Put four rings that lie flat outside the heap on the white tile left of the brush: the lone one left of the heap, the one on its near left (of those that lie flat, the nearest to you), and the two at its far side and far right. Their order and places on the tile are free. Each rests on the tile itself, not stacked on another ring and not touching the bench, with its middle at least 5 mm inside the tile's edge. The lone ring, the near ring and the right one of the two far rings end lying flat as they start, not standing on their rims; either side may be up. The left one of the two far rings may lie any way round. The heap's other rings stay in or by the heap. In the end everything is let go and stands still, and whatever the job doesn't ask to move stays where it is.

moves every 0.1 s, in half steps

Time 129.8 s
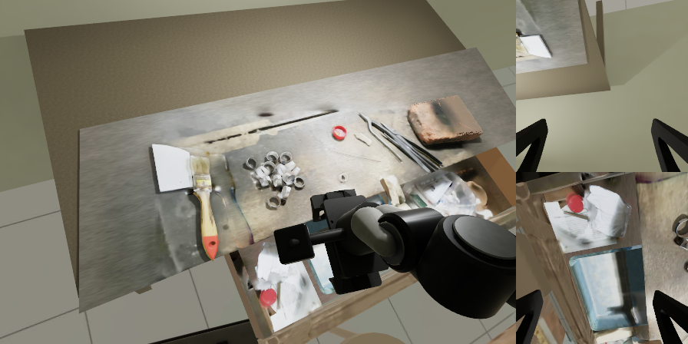C561 R555616278501600501478499598089e619528239 L450563249485582556403498477089e430559157

R496500509
R494502517500498500500 L504504499
R481502543500494500500 L504504499
R471504561498492500500 L502504499
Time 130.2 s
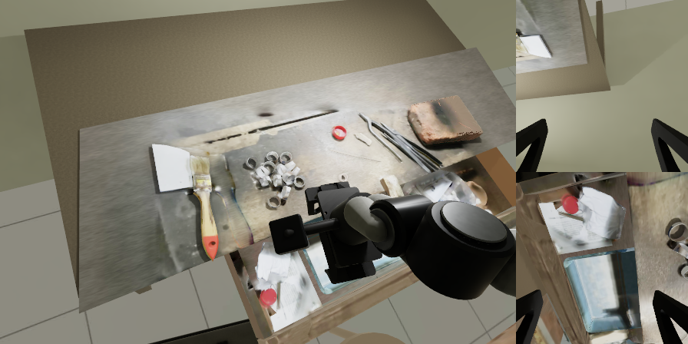C561 R553617284501600500476500597089e617530242 L450563249485582556403498477089e430559157

R456502588500492500500e454518553 L504504499
R445502600500492502500e442522560 L504504499
R441500601501492502500
R443502593500490502500
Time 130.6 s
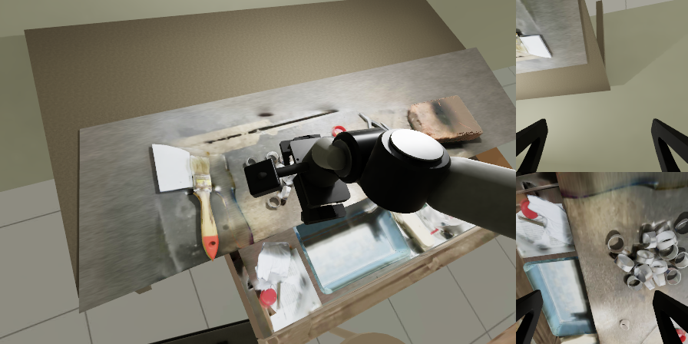C561 R543618304500600500472500596089e607535253 L450563249485582556403498477089e430559157

R452506579498490500500
R458504570500492500500
R465502551500492502500
R473502543500492502500
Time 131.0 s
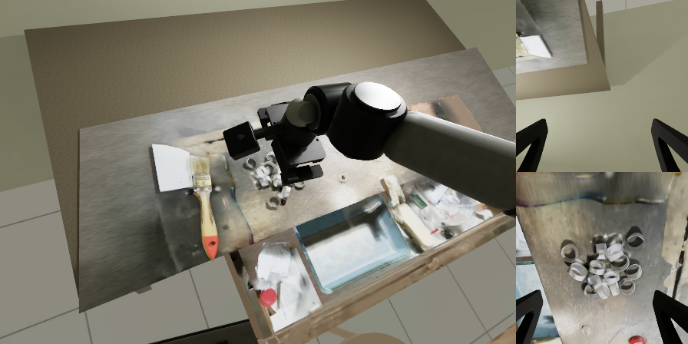C561 R536618318500600501466499594089e598540259 L450563249485582556403498477089e430559157

R485502527498494500500
R492504517498496500500
R497502505
hold
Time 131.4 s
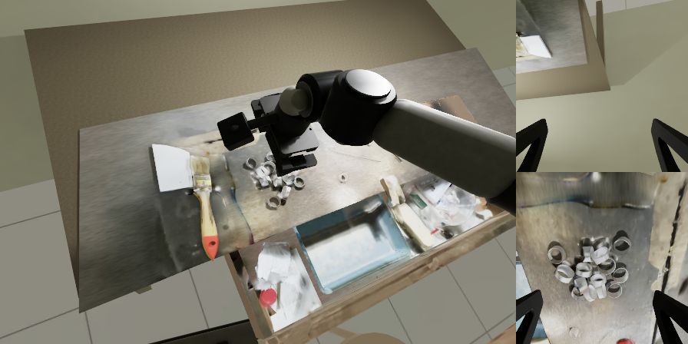C561 R534618321499600500464499593089e595541261 L450563249485582556403498477089e430559157

hold
hold
hold
hold
hold
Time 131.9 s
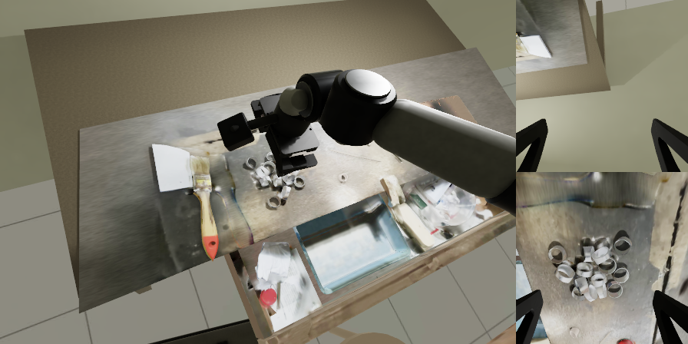C561 R534618321500600500463500593089e596541261 L450563249485582556403498477089e430559157

R506506493500498500460
R510512486500498500460
R517530465500496500460
R530546452500496498479
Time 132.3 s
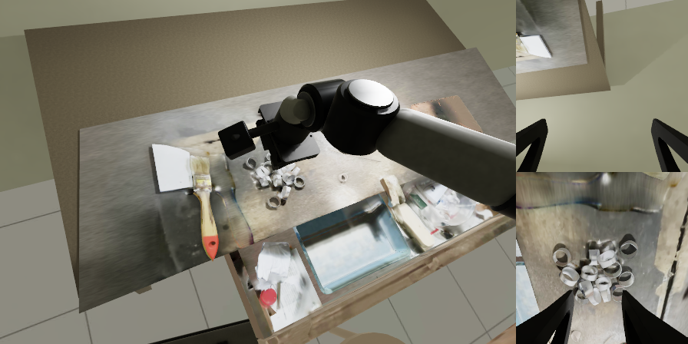C561 R535621317499600500461499592035e598541259 L450563249485582556403498477089e430559157

R536564443499498498495
R534566451
R524556469502500500500
R517550479
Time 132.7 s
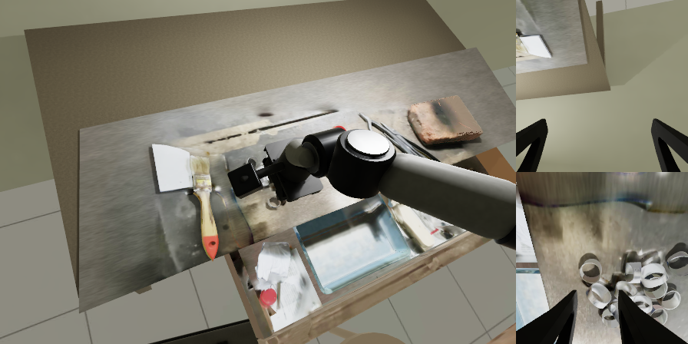C561 R540633308499600499460500592032e602545256 L450563249485582556403498477089e430559157

R509534490
R503524495
R502512500
R500508500
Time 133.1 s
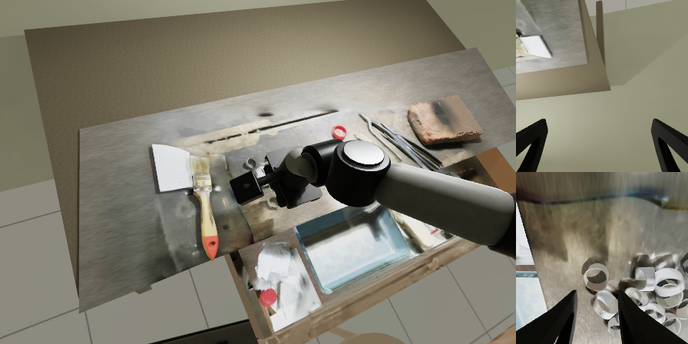C561 R541636307500600499460501592032e603546256 L450563249485582556403498477089e430559157

R498504500
hold
hold
hold
hold
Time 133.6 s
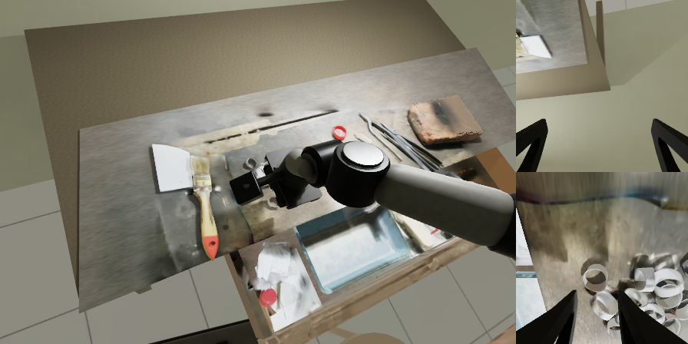C561 R541637307500600500460500592032e603547256 L450563249485582556403498477089e430559157

hold
hold
hold
R500504498
R501510496
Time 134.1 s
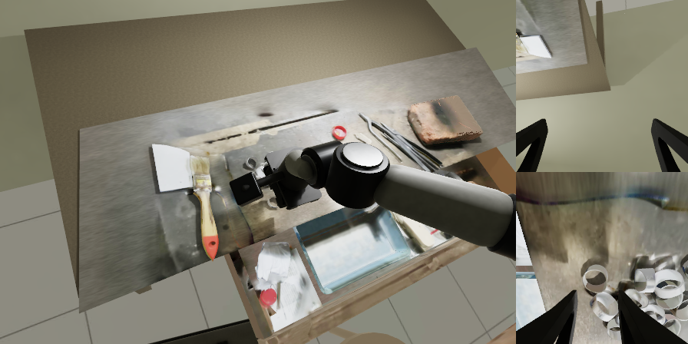C561 R541637307500600500460499592032e603547256 L450563249485582556403498477089e430559157

R501520496
R500528498
R497528497
R493524496
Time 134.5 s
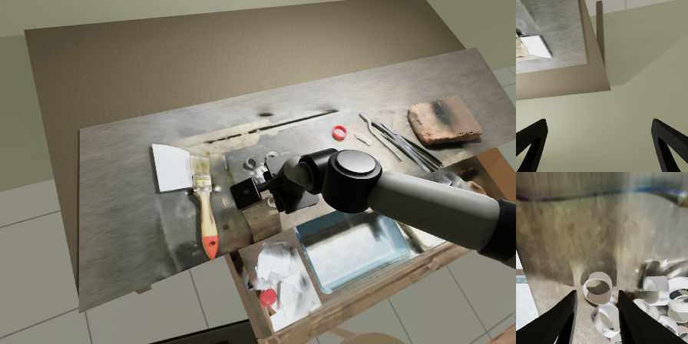C561 R542642307500600500460500592032e602549256 L450563249485582556403498477089e430559157

R494516499
R496510499
R496502501500500500482
R496500501500500500483
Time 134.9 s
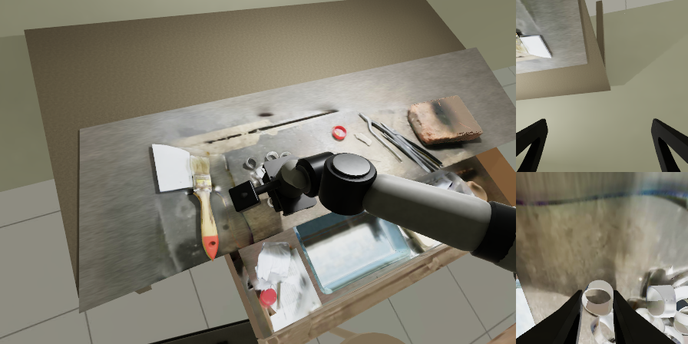C561 R542644307500600500460500592024e601550256 L450563249485582556403498477089e430559157

R496498499500500500492
R498498500500500500493
R498498500500500500493
hold
R498490500
R498480500
R494458499
R491438502
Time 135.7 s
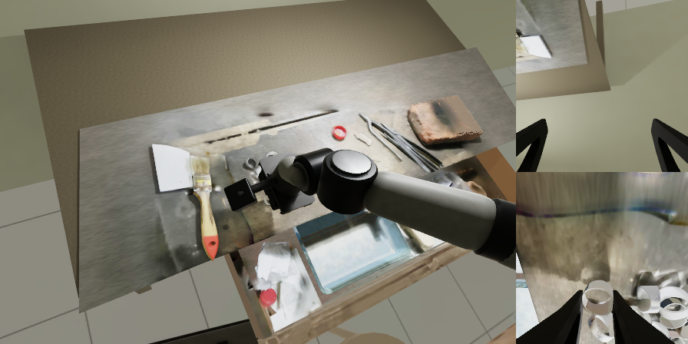C561 R539639307499600501459499591023e600549257 L450563249485582556403498477089e430559157

R457450508498504500490
R423470514498506500490
R388488512498506501490
R374490511
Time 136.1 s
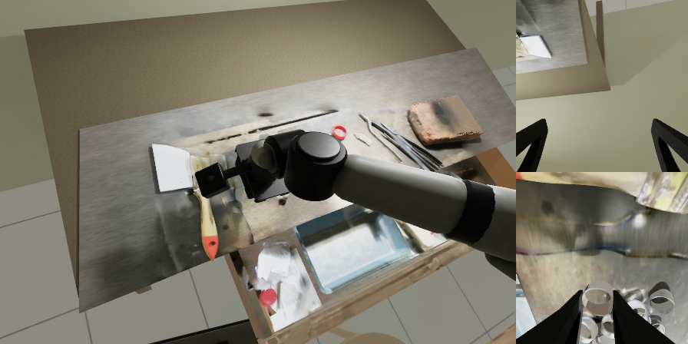C561 R525635309500600499462501593023e591550261 L450563249485582556403498477089e430559157

R381492517500506502490
R387492516500508502490
R388492512500506502490
R391492509500504502490
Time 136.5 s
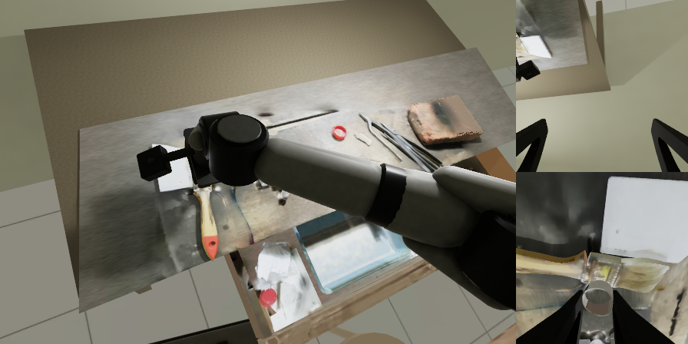C561 R504635312501600500466500594023e572555265 L450563249485582556403498477089e430559157

R405494508498506501490
R416496507498506501490
R437504503
R453514499
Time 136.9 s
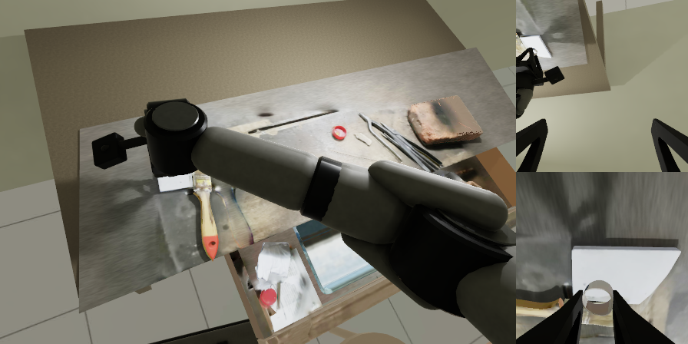C561 R489635315500600501469499595023e556556265 L450563249485582556403498477089e430559157

R474516498
R488514497
R494506499
hold
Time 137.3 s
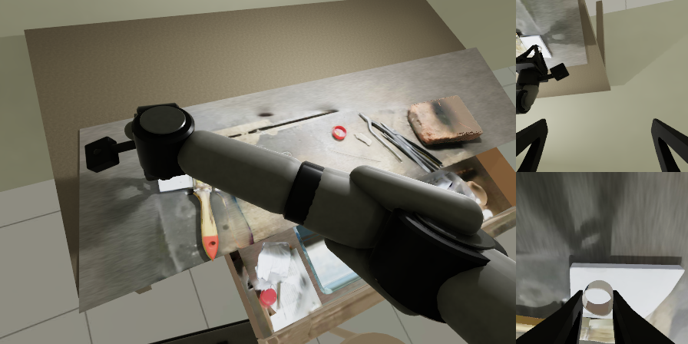C561 R487637314501600500469501595023e553558264 L450563249485582556403498477089e430559157

R499498504
hold
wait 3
R500502500
R501504502
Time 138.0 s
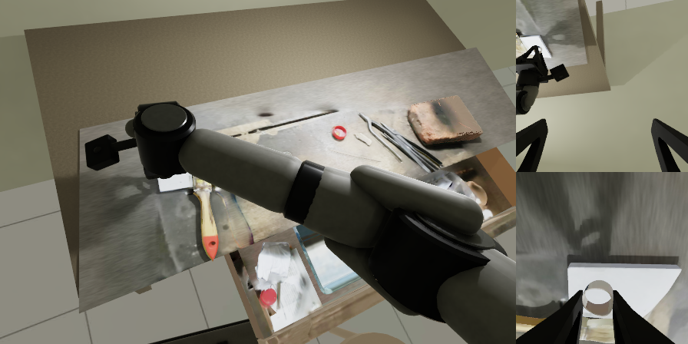C561 R487637314500600499469501595023e553558264 L450563249485582556403498477089e430559157

R503512503
R501516502
R500518502
R498514501
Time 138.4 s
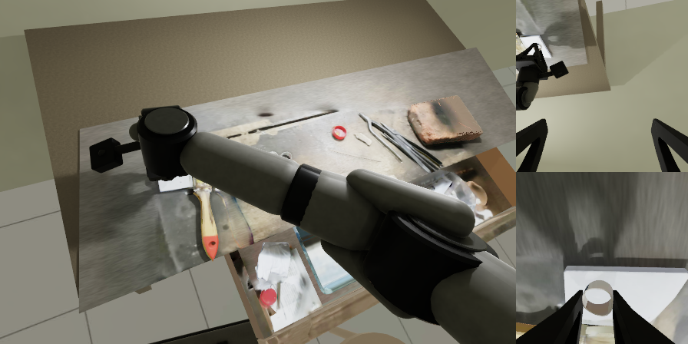C561 R488640315501600499469501595023e552559264 L450563249485582556403498477089e430559157

R498508501
R498504501
R497500503502502500514
R497500503502502500514
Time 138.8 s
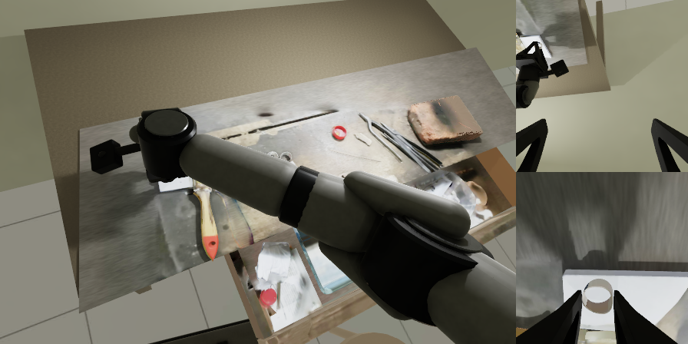C561 R487641315500600499470501595030e552560264 L450563249485582556403498477089e430559157

R498500501502500500511
hold
hold
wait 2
R502492500
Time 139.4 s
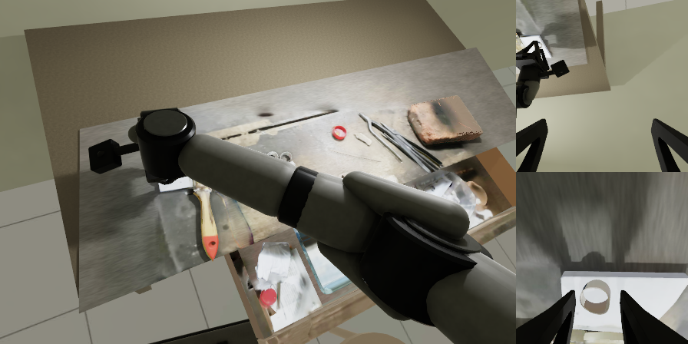C561 R487641315500600499469500595036e552559264 L450563249485582556403498477089e430559157

R502482500
R512464503500506500500
R533454510498512500500
R570470517497522497500
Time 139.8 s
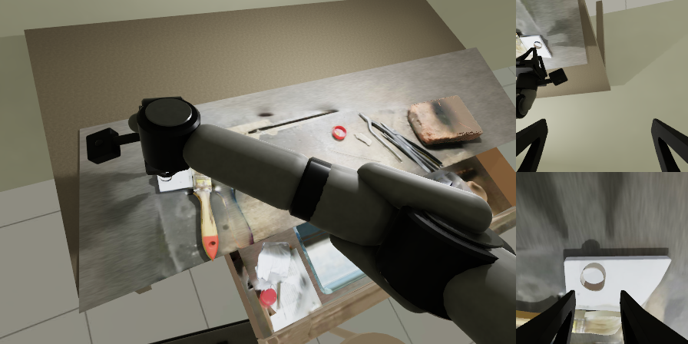C561 R489634316498600501474499596036e556557265 L450563249485582556403498477089e430559157

R599488524497532497500
R616498530499540498500
R616502532498544500500
R604502529498544500500
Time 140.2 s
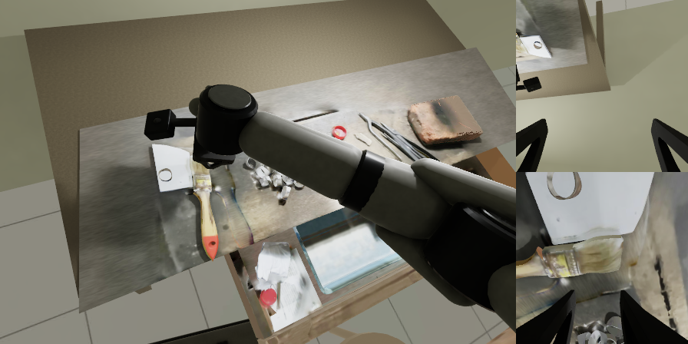C561 R510633322500600500501500600036e568557266 L450563249485582556403498477089e430559157

R597504525498544500500
R582504520500542500500
R570506515500540502500
R550516508498530501500
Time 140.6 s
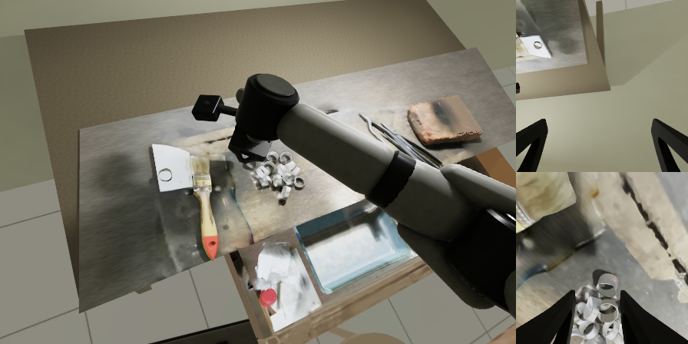C561 R525633327500600501528499596036e574559265 L450563249485582556403498477089e430559157

R538524505498522500500
R520524501498512500500
R509518498
R502506500
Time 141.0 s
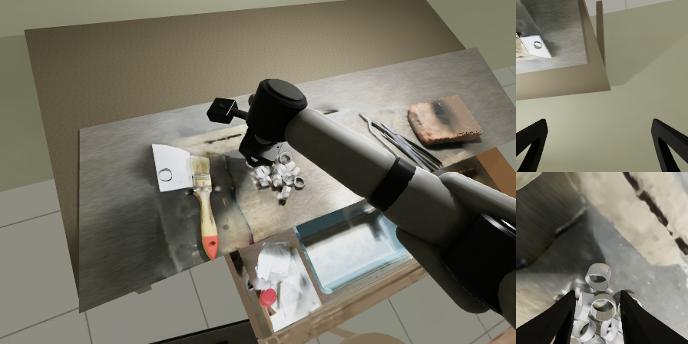C561 R530637327501600500536499593036e575561265 L450563249485582556403498477089e430559157

hold
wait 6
R499506498
R497510497
R497518497
